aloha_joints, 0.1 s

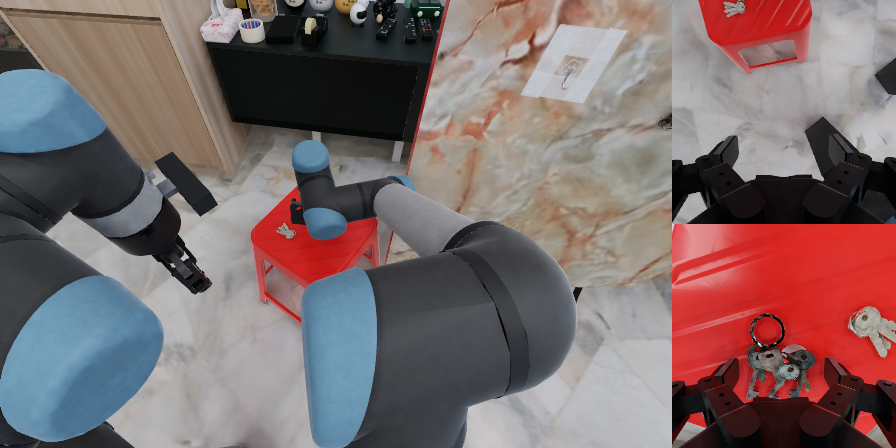R joints -161 -51 88 -134 -92 -160, 627 98 20, 12 0 -99, 3 100 0, 81. L joints -204 -118 115 -90 -90 17, 333 249 315, 4 -2 -100, -65 -76 -1, 85. Camera 145 2 750, 55 5 -83, 10 -100 0
[-3.556, -2.052, 2.012, -1.569, -1.571, 0.290, 1.00, -2.807, -0.886, 1.542, -2.335, -1.608, -2.786, 0.95]

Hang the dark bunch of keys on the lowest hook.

[-3.556, -2.052, 2.012, -1.569, -1.571, 0.290, 1.00, -2.806, -0.883, 1.545, -2.336, -1.609, -2.786, 0.96]
